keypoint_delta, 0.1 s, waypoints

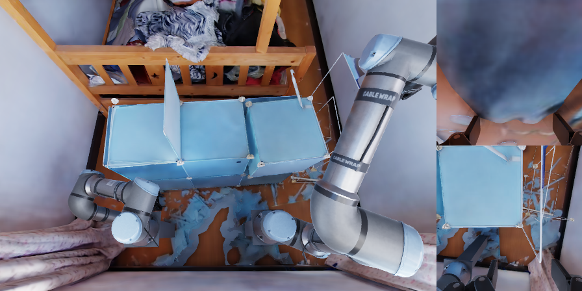R 531 636 401, 0 100 0, 99 0 13, 66. L -416 1781 244, 54 83 12, -21 0 98, 87. Camera 1786, 0 93 37, 100 0 0

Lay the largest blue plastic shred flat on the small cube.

R500500500495500499504500500 L494501496487500514507500510
